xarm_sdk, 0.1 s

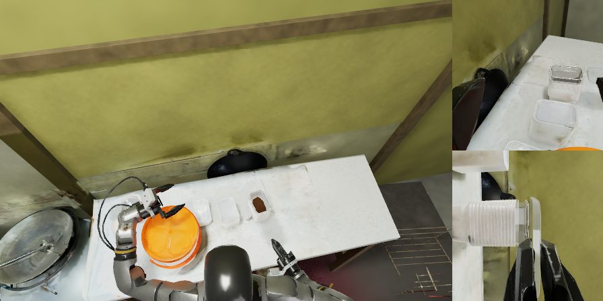R 191 -172 134, 89 45 4, -5 1 100, 4. L 320 167 331, 46 -88 -10, -89 -46 -2, 81. Camera -100 7 1187, 57 -2 -82, -7 -100 -2
right.set_servo_cartesian([191.1, -172.1, 134.0, 87.5, 1.6, 117.0])
right.set_gripper_position(45)
left.set_servo_cartesian([319.9, 166.8, 331.5, -167.7, -84.0, -75.0])
left.set_gripper_position(839)

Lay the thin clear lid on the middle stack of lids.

right.set_servo_cartesian([222.6, -111.7, 154.7, 83.2, 1.6, 120.0])
right.set_gripper_position(0)
left.set_servo_cartesian([319.9, 166.8, 331.5, -168.2, -83.9, -74.5])
left.set_gripper_position(850)
